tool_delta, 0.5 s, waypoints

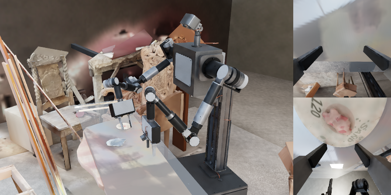R -124 814 1701, 24 91 -33, 81 0 59, 56. L 22 780 1358, 1 100 1, -34 -1 94, 82. Camera 829, 0 34 94, 100 0 0

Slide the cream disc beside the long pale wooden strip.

R529495487498500496500 L500500500500500500500
